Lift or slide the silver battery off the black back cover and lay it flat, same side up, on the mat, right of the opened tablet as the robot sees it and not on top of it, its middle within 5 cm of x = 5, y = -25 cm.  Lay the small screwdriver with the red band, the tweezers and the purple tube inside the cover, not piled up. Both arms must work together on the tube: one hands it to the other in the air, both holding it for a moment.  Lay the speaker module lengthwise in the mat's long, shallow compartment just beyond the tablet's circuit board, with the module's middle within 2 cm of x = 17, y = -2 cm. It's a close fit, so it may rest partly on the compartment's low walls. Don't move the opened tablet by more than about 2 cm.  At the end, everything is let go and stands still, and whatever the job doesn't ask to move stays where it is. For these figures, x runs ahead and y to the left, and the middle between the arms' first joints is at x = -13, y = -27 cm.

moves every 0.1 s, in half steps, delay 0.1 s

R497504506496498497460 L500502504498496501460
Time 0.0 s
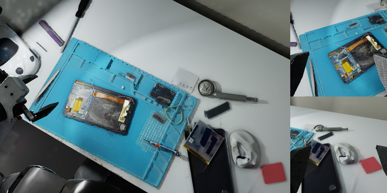C579 R562669218515525596599502484083e516673165 L440672287563558552563501423082e410667230

R493508513494496497460 L498504508496494502460
R487512521490494494460 L499508514493490504462
R484514525487494493478 L496508518493486504482
R484514525487494493490 L495510516493484504493e492486514
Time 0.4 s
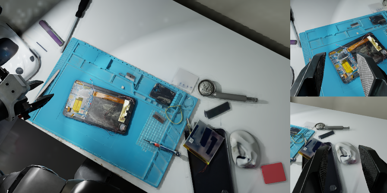C579 R560671221513529595599499487029e516673165 L440673289560560553567498426032e410666232

R486514524487492493500 L494510517493484504500e491486512
R484516525486492492500 L502508515492488502500
R484516525486492492500 L498508517493486504500
R482516526486492492500 L496512518490484503500
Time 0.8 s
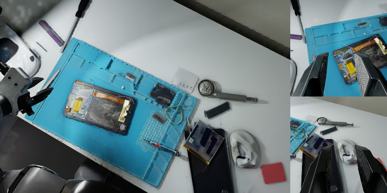C579 R557674226510536593599494492028e517673165 L439674292552564556575497434032e409665235

R489510517491494496500 L497508511493488504500
R487512518491492496500e511488491 L497510511495488503500
R487514521488492495500e513486491 L496510514495486503500
R480516525487490493500 L497510520495484503500
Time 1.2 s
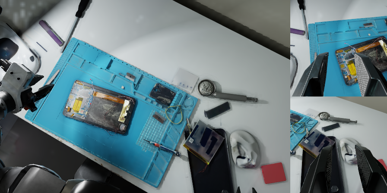C579 R556676229507543590599490497028e519672165 L438676295546567558580497441032e409664238

R479514528490488494500 L500508516492484502500
R483514523490490494500 L501506513493486499500
R485516522487490493500 L503506514495486498500
R482516521487490493500 L499506519496484500500
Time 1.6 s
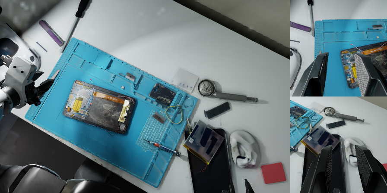C579 R552679233503548588599487504028e523671164 L437678298539570560586496449032e408661241

R481516524486490492500 L501508518494484501500
R481518524486490492500 L501508518494482501500
R484516520487490493500e530484500 L502508515496486500500
R483516519488490495500e530482500 L502508515496486500500e491480500
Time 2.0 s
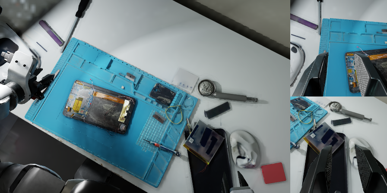C579 R550682237500555583598483511028e527669165 L437680301531573561591496458032e408659243

R478516519488488495500 L499506519498484501500e486470496
R473516522489486497500 L502504524499480498500
R476516522486486496500 L506502527500480496500
R484514516489490497500 L503502519499484498500
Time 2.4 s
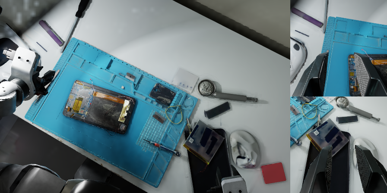C579 R546684240495560580596481519028e532667166 L436682304524574562595496468032e407656243

R482516512489490497500 L502502520501484497500e494480506
R480516513488488495500 L501502522502482499500e497482506
R478516519487484493500 L499502528502478499500
R478518519487484493500 L501504527501478497500
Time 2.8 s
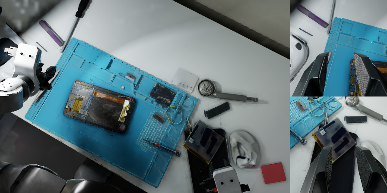C579 R542687243489566574593481530028e538666170 L436684307516575564598497479031e407655245

R479520516487484493500 L499506528502476499500
R480520513485484494500e534480525 L498506529502476499500
R480522513485484494500e535480526 L498506529502476499500
R477520513487486498500 L495508523500478500500
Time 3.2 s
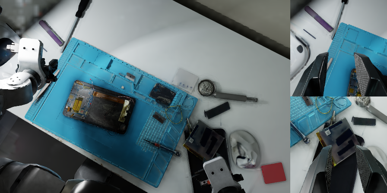C579 R539690246485572568589480541028e544664175 L436686313507574567600496493031e409658249

R472520511488484500500 L494512522499478503500
R474520510486482499500 L495514523499476503500
R474520510486482499500 L495512528500474500500
R477518508487484498500 L496508525502478499500
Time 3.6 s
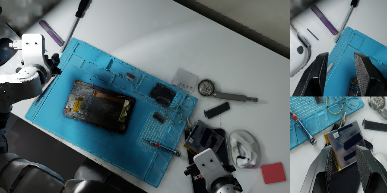C579 R534693248479577561584482552028e548662181 L435689316498575566600497507031e414662252

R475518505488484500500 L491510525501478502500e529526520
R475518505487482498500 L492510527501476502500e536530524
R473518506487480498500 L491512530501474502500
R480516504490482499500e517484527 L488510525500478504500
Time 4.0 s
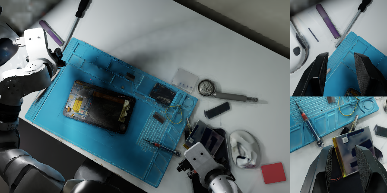C579 R529696249473581552577485562028e550661186 L435692320489576564598497520031e418666256

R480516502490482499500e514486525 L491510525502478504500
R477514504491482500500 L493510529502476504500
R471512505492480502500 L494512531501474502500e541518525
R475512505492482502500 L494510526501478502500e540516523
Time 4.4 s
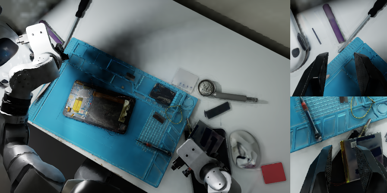C579 R525698249468583545571489570028e552660190 L434695324481576561595498532031e423668259

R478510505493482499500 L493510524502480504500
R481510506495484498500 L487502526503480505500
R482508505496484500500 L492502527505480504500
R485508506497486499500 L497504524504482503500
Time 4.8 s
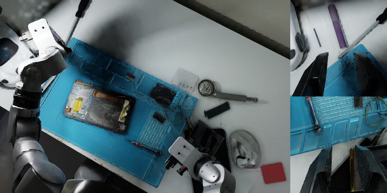C579 R521701249462585536562494578028e553660195 L433698328471577557589500545031e429670262

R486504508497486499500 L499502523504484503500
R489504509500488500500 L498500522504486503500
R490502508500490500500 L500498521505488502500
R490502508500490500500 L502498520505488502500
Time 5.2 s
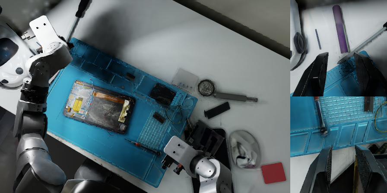C579 R518702249459586531557497582028e553660197 L432701330465577554585502553031e432670265

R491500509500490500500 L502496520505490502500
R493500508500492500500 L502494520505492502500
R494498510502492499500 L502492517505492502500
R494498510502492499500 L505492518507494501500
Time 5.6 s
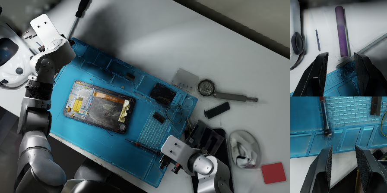C579 R516703249457586528553499585028e553660199 L432702331462576552582502557031e434669266

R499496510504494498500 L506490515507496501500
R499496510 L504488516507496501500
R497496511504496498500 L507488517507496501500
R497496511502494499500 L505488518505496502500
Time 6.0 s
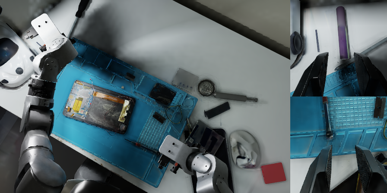C579 R515704249456586526551500586028e553660200 L431703332460576551580502560031e435669267

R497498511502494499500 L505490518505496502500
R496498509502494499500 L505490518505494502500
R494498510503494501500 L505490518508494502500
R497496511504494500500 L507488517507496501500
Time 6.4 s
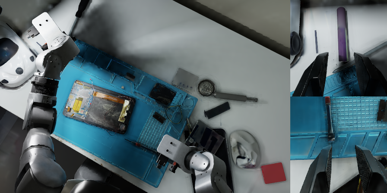C579 R514704249454586523548502588028e553660201 L431704334457576549578503563031e437669268

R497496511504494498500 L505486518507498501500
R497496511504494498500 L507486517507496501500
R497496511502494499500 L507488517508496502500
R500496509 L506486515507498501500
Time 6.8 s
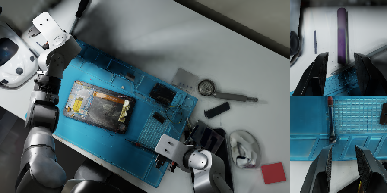C579 R513705249453586521545503589028e552660202 L431705334455575548575503566031e438668269

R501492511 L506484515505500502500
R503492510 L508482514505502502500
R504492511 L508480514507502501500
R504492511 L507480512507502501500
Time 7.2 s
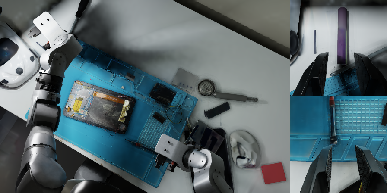C579 R513705249453586520544503590028e552660203 L431706335455575548575503566031e439668269

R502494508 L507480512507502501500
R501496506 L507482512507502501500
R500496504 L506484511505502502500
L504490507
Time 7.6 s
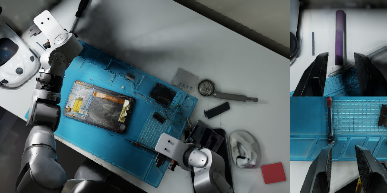C579 R513704250453586521544501590028e552660203 L432704336455574550575502566031e439668270

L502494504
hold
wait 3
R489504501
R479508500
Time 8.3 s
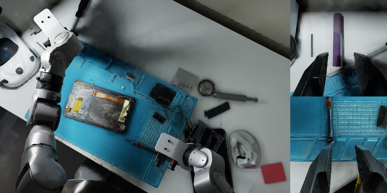C579 R513704250453586522544501590028e552661204 L432703336455573551576502565031e439667270

R472514499
R471516498
R471516498499498498500
R473514497
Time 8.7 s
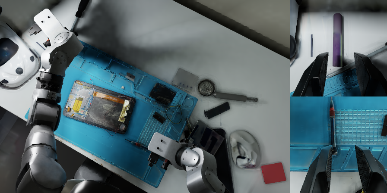C579 R507706251453585522543501590028e550664206 L432703336455573551576502565031e439667270

R475516496 L498508501
R473518497 L496516500
R471518498 L494522501
R479516495 L492522498
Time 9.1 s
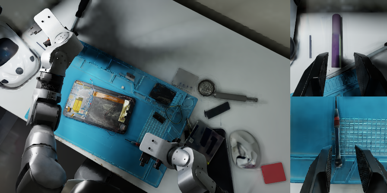C579 R502708251453585522543501590028e548666208 L432704337455573552576501565031e440667270

R488516495499498498500 L492530498
R495518496 L493536499
R493520495 L490542499
R493516495 L492538498497496499500
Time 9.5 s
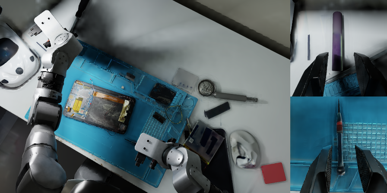C579 R501710251453586521542500591028e546668209 L431708338455573552576501565031e441667270

R495520496 L494538497
R496524497 L494540497
R498526496 L494538494
R497524495 L494534494
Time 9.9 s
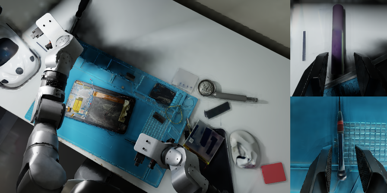C579 R500714251453586521542500591028e546669208 L430714338455573551575500566031e443667271

R497516495 L497524495
R497510495 L497516495
R495506496498498501472 L499510494496500502468
R495504496498500501472 L501508493498500501468
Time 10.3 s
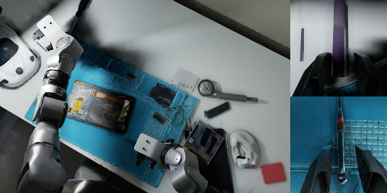C579 R500715251453586522542500591011e545669208 L429715338454573551575500566017e443666272

R497504495498500501486 L501508493498500501482
R498504496498500501492 L502508495497500499483
R500504496498500501492 L502508495497500499483
R500504496497500499492 L502508495
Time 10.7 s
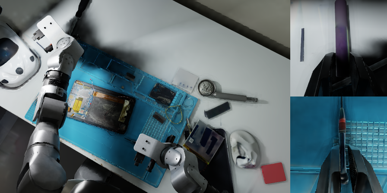C579 R500715251453585522542500591009e545669208 L429715338454573551575500566017e443667271

R500492496 L502496495
R502480495 L502484495
R503470494 L503476496497504499490
R504462498 L504466503501508497490
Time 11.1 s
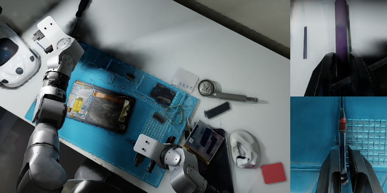C579 R501713250455587521543501590009e546668208 L430714336454574549576503565017e442667270

R506460499 L505462509505510497490
R506462499 L504460511508508498490
R508462498 L508464510506512499490
R509462495 L507466508506516499490
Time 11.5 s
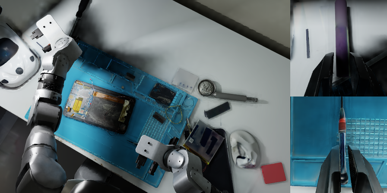C579 R503707248455587520543501590009e548666208 L431711336458574552580503560017e438668269

R511462494 L508464507505520497490
R507468496 L508468510507516496490
R505474497 L511464508508522498490
R505476497 L513460507509528500490
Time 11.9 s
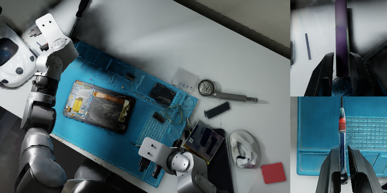C579 R504703247454587520543501590009e549664207 L432708336464574556586503551017e435668267

R504478500 L513458507509526500490
R501484502 L514464508510520497490
R500490504 L509470509509514495490
R500494504 L504472507508512498490
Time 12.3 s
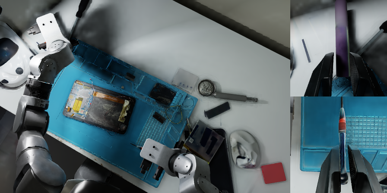C579 R505702247454586520543501590009e550664207 L434705335472573562592503539017e432668266

R500494504 L504474507508510498490
R500494504 L504474507508508498490
R500494504 L502474508508508498490
R501496502 L499476507508506498490
